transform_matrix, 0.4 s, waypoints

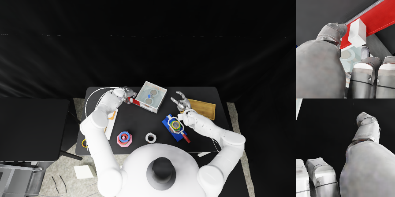R 574 -136 179, 51 86 -4, -73 46 51, 94, tips -54 -49 196, -52 -159 194, -18 -80 94, 2 -80 88, 23 -81 82. L 583 192 119, 0 0 -100, 89 -45 0, 43, tips -43 75 196, -42 126 197, -17 77 97, 3 78 91, 24 78 85. Camera 8 50 1295, 45 1 -90, 0 -100 -1
right matrix: -0.455 -0.731 0.509 0.574 0.229 0.456 0.860 -0.136 -0.861 0.508 -0.040 0.179; gripper: 0.094; thumb: -0.054 -0.049 0.196; index: -0.052 -0.159 0.194; middle: -0.018 -0.080 0.094; ring: 0.002 -0.080 0.088; little: 0.023 -0.081 0.082
left matrix: 0.454 0.891 -0.002 0.583 0.891 -0.454 0.000 0.192 -0.001 -0.001 -1.000 0.119; gripper: 0.043; thumb: -0.043 0.075 0.196; index: -0.042 0.126 0.197; middle: -0.017 0.077 0.097; ring: 0.003 0.078 0.091; little: 0.024 0.078 0.085

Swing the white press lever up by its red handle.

left matrix: 0.454 0.891 0.000 0.583 0.891 -0.454 -0.005 0.194 -0.005 0.002 -1.000 0.145; gripper: 0.046; index: -0.042 0.125 0.197
